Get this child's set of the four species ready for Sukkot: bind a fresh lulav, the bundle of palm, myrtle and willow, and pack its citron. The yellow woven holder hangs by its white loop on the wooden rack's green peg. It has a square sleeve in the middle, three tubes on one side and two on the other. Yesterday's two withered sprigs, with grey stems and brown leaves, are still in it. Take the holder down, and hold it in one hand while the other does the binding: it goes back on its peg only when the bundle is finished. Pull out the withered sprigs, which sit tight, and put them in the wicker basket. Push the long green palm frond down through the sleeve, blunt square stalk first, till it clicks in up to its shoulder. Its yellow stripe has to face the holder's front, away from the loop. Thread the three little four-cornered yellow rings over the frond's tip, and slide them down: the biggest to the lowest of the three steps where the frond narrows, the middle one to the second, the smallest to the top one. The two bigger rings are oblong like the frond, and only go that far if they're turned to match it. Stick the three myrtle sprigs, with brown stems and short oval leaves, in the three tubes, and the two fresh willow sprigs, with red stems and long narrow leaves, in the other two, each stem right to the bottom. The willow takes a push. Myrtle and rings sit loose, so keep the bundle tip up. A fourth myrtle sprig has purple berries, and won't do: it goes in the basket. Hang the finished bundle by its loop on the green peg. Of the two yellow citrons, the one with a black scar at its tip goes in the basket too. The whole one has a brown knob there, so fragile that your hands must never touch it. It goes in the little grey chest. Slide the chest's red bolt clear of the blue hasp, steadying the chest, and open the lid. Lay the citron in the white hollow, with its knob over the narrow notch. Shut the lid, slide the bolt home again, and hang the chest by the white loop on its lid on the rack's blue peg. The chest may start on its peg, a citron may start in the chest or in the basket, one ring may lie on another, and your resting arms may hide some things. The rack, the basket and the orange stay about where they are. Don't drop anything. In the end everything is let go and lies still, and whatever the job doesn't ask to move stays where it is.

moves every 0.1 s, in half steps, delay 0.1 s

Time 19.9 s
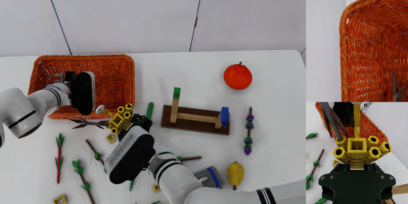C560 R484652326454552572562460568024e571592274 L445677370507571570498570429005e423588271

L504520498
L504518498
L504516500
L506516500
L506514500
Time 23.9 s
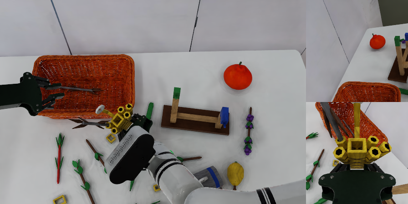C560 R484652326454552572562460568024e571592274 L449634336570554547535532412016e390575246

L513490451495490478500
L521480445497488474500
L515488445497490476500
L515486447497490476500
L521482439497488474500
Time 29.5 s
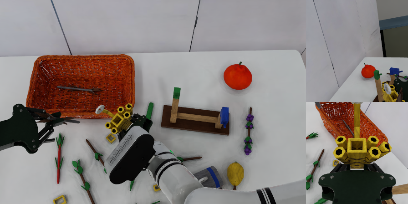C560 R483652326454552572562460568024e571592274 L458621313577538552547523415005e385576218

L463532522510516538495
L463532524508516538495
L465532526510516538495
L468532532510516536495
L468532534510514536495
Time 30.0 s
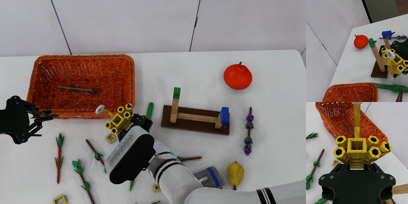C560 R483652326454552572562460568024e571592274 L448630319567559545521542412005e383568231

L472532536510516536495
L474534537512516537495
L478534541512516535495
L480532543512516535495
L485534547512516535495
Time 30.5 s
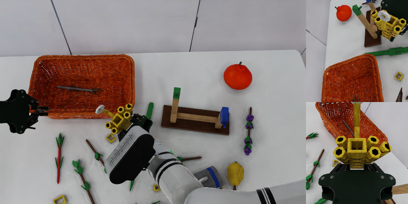C560 R483652326454552572562460568024e571592274 L441640327551575542494552415005e385564242

L489534549512518535495
L493534550512518533495
L497534552512516533495
L499538554512518533495
L503536556514520533495
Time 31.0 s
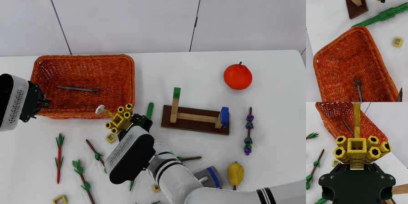C560 R483652326454552572562460568024e571592274 L437650337534584543469553421005e390563254

L505536554512518533495
L507538554512518533495
L507536556512518533495
L509538554512520531495
L511540555512520531495
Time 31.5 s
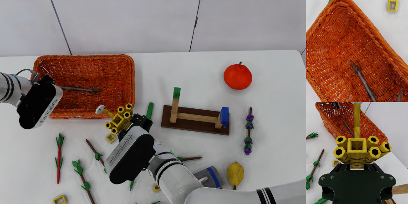C560 R483652326454552572562460568024e571592274 L435661351512587548440545434005e403567268

L509544552510518532495
L516526529507512518495
L515528517504508508495
L503534516502506508495
L505538512502504508495
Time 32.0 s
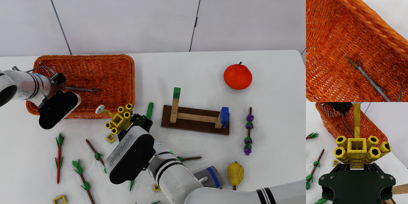C560 R483652326454552572562460568024e571592274 L435670360501585552425536444005e414573274

L514524507
L508520504
L504518502
L504520500
L504518500
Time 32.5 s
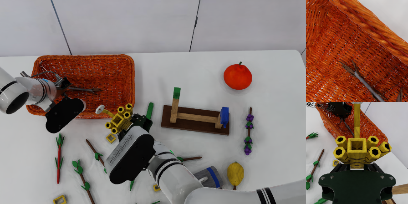C560 R483652326454552572562460568024e571592274 L436675362499585553424534445005e419577275

L504516500
L504514500
L504514500
L502510500
L504506500
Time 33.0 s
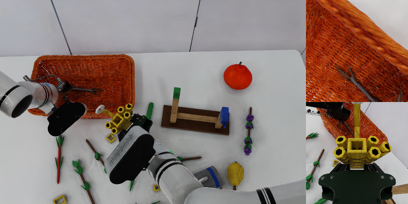C560 R483652326454552572562460568024e571592274 L436679362499585553423534445005e422580275

hold
hold
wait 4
L502500500500500500514
L502500500500500502512
L500500500500500502510
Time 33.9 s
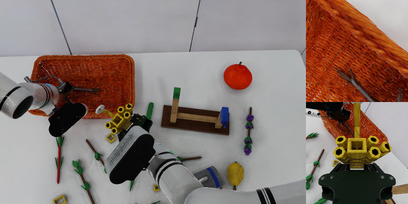C560 R483652326454552572562460568024e571592274 L436680362500585553424534445011e422580275

hold
hold
hold
hold
L500472494
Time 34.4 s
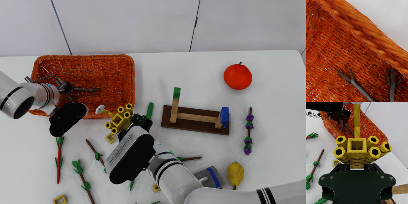C560 R483652326454552572562460568024e571592274 L436680362499585553424534445016e422579275

L499446488
L488424493
L482422493
L486444499
L493450488500506502500
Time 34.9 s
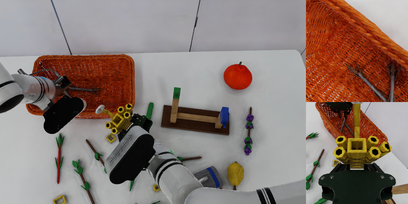C560 R483652326454552572562460568024e571593274 L438667358500585553423534445016e413570275

L508444472498510502500
Re506508492 L508438472498508502500
R514502499502500502490e521514481 L516464465498516504513
R530502496506502506490 L529488452496524502513
R538504498508504504490 L531502448494524502509
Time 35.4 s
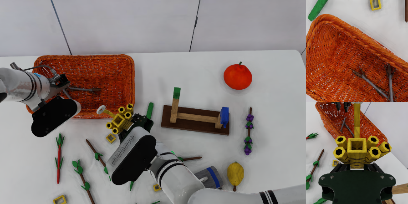C560 R485652326454550573562460567024e574594271 L443657350505586550417531454024e407560273

R548502497510504503490 L531506452496522504500
R556500497512504505490 L539512450496526504500
R562504499512506505490 L539514450494526504500
R560504499512506505490 L540514456496522506500
R558504497512504505490 L546516455500522508500
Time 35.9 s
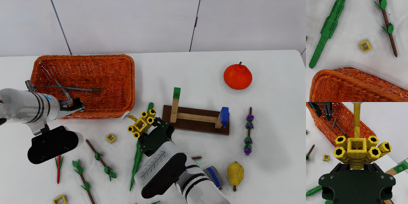C560 R495652325454542578567458562024e583597264 L451660338512589545408527471029e405558272

R560504497514504503490 L553520451500524508500
R542504500510504501490 L536514466500516504500
R532504498506504500490e511498489 L538512470502516506500
R528500498506502502490e512498493 L544518464503518510500
R532500500508502502490 L560522455503522510500
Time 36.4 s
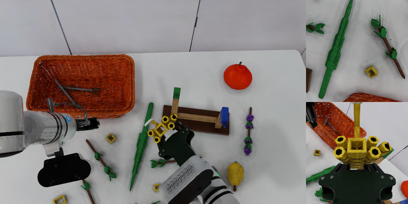C560 R506653324455533583571456556024e589599257 L461663328513589543403521487029e408561274

R526500501506502500490 L542514470502516508500
R512502499 L543516472504514508500
R504500502 L550520467507516512500
L566524456507520512500
L550516469506514508500
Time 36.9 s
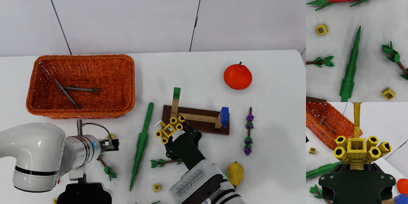C560 R510653324455530585571455553024e591599255 L474669318511589545401511503029e418568278

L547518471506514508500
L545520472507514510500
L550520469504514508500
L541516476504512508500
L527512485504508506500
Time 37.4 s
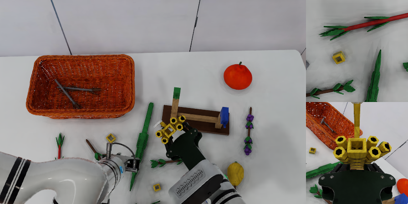C560 R510653324455529585571455553024e591599255 L485673311510587548401503516029e430576280

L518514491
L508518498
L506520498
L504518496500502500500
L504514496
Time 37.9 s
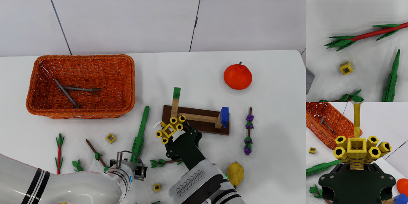C560 R511653324456529585571455553024e591599255 L488677309510587549402501518029e435579279

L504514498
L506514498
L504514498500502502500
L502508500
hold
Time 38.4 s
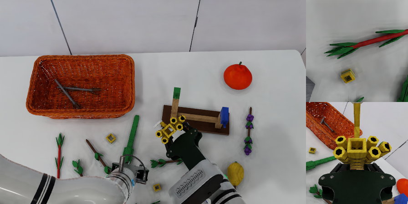C560 R511653324456529585571455553024e591599255 L489680308510587549402500520029e437581278

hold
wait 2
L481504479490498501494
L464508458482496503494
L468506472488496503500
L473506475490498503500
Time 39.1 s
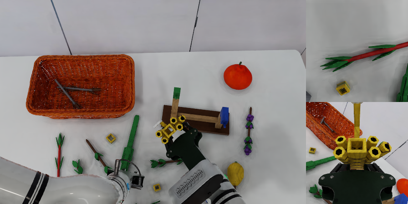C560 R511653324456529585571455553024e591599255 L486681304509590543402500519025e435580279

L472510469486498503500
L468510472486498503500
L477506481490498501500
L485512489
L494516496
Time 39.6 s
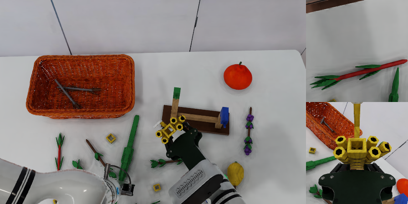C560 R511653324456529585571455553024e591599255 L481683297507594534402500518024e431578279

L496518498
L500514498
L500514498
L500514500
L500514498
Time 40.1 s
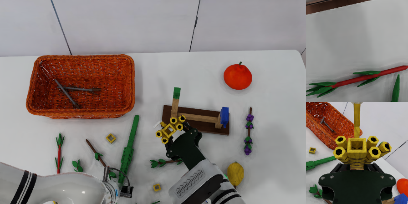C560 R511653324456529585571455553024e591599255 L480687297506594534402500518024e431580278

L500510500
L502506500500500500476
L500504500500500500476
L500502498500500500486
L500500498500500500487
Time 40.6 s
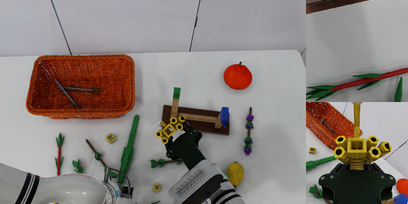C560 R511653324456529585571455553024e591599255 L480689297506594534402500518014e431580278

L500500498500500500487
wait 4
L500478500
L500454500
L498434504496498498490
L496428498490496499490
L494444502490496501490
L494446494482494499490
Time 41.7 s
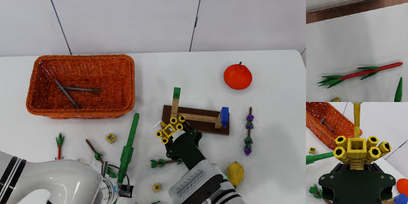C560 R511653324456529585571454553024e591599255 L481678294508595529402503517014e430572281

L497438480472492496490
L499450488480492495490
L497450488478490495490
L499440476470492494490
L502454494480490495490
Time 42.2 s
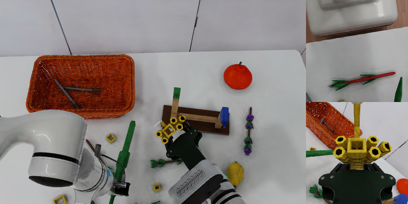C560 R511653324456529585571454553024e591599255 L480666288509599509401507513014e426558283

R488476505508500504490 L497454490478490495490
R478452509514498505490 L499438476470490494490
R471442512516498507490 L501422474466484492490
R471442512516498507490 L502420472464486492490
R480464505508500504490 L507422476467486490490
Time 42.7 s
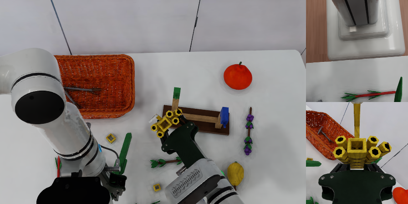C560 R508646326454522586572452550024e590599255 L480651282515598484401515502014e421550281

R494488502 L509426477471488490490
L507438484477490491490
L509436485481488491490
L513430487483486489490
L515426489483486487490
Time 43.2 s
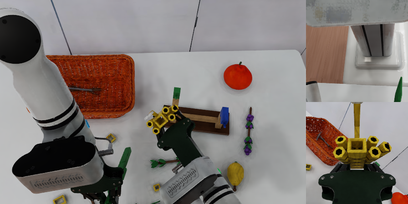C560 R505641326454518587573451549024e589600256 L483634276525589463403522488014e418547280

L510452495489492491490
L510452495491490490490
L518438495491488488490
L520426495491486486490
L514450497493490490490
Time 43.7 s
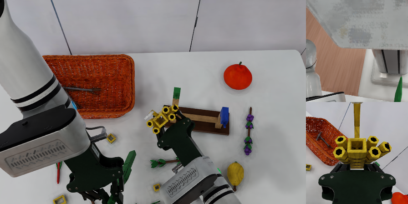C560 R505641327454518587573452548024e589600256 L487617273539581456408531475014e413544277

L514450499495490490490
L520438499497486486490
L524426501497484484490
L514450503497488490490
L518450501499488490490
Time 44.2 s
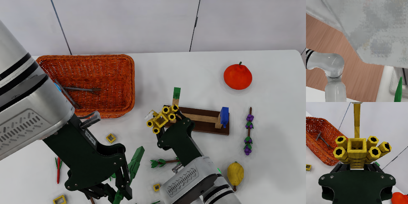C560 R505641327454518587573452548024e589600256 L492602272552574458415538464014e408540273

L522438499497486486490
L524428501497486484490
L516450503497488490490
L517462515499490490490
L517468523499490490490
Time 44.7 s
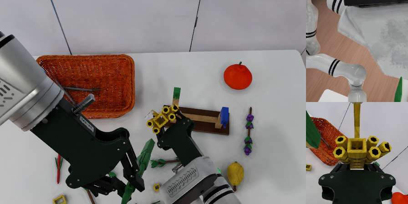C560 R505641327454518587573452548024e589600256 L497589272563568461423545454014e405537270

L517468525500490492490
L511480515500494494490
L507494518
L503502520
L503506518
